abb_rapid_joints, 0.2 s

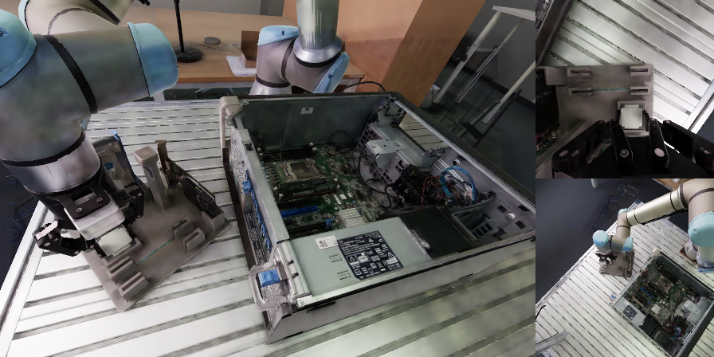R joints 34 -62 104 -132 -91 93, 435 -418 25, 0 0 -100, 52 -85 0, 44. Camera 688 -268 414, -64 28 -72, 29 95 12
MoveAbsJ [33.5,-61.9,103.8,-131.9,-90.5,92.9], vmax, fine, tool0;
g_MoveTo 44.3;

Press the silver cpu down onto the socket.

MoveAbsJ [33.5,-62.1,103.7,-131.5,-90.5,92.9], vmax, fine, tool0;
g_MoveTo 4.4;
